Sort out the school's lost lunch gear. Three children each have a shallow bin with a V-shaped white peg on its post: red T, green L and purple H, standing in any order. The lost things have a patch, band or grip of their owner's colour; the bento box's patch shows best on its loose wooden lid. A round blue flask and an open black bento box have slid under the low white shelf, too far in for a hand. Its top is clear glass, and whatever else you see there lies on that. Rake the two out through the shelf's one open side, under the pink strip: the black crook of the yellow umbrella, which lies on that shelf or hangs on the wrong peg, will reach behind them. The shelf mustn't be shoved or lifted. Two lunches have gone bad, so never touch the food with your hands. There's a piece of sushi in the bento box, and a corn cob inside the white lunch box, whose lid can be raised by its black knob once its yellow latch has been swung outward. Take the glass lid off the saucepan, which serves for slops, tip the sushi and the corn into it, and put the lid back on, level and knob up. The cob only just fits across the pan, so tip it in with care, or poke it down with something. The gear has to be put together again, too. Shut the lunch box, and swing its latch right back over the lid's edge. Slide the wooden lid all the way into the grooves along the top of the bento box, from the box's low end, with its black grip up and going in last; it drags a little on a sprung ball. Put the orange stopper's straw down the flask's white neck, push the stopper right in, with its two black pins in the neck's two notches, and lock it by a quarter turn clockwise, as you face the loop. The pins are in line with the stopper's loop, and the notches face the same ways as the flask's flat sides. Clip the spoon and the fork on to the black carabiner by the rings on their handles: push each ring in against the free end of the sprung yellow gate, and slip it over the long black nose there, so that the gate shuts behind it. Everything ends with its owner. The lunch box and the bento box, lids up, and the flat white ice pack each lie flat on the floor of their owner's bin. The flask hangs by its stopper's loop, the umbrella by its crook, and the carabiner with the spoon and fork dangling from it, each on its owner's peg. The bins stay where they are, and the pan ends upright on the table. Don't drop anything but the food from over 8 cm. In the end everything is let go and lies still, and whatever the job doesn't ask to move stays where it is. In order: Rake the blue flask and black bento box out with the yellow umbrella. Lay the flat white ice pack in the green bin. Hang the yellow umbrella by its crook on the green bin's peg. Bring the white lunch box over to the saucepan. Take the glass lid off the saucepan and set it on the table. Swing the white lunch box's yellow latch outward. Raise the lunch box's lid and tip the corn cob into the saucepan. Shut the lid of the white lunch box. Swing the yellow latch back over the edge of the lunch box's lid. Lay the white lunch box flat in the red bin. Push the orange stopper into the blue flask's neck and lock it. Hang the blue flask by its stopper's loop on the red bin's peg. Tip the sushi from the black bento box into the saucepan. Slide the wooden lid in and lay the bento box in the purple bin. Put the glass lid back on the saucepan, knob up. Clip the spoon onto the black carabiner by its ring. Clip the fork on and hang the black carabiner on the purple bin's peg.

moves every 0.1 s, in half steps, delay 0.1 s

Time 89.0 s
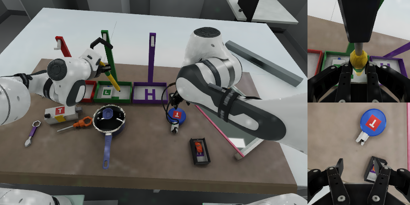C555 R539647348500600499593500536060e597566244 L446653409520567571596471500025e403569266

hold
hold
R497500503
R497498503
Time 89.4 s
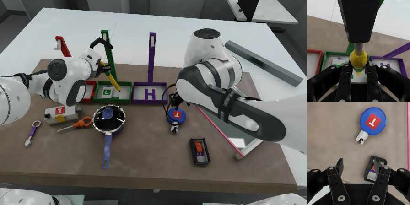C555 R539648347500600499593500536060e597566244 L446653409520567572596471500025e403569266

R497500503
hold
hold
hold
hold
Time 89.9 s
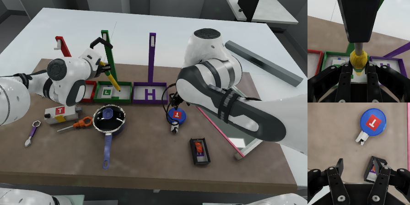C555 R539648348500600500593500536060e597566244 L446653409520567572596471500025e403569266

L500502515
L501504530
L501504545
L504506559
L509512570
L512520577
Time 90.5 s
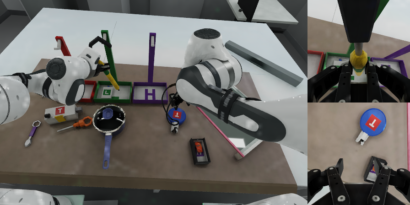C555 R539648348500600500593500536060e597566244 L444652410520566572596471501025e403569267

L512526579
L513526575
L513524566
L512524558
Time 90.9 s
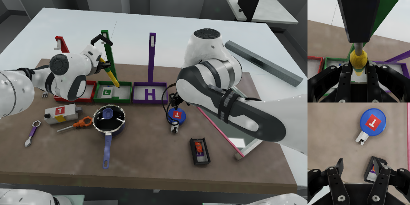C555 R539648348500600500593500536060e597566244 L444654417520567572596472499025e403570273

L511524549
L508524546
L507520540
L510522537
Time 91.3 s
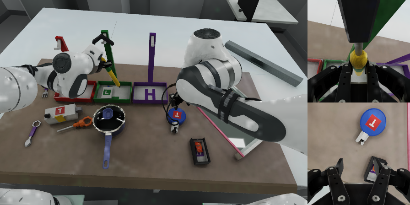C555 R539648347500600500593500536060e597566244 L444656420520567571596472500025e403571277

L513524533
L514522531
L516520530
L516518530
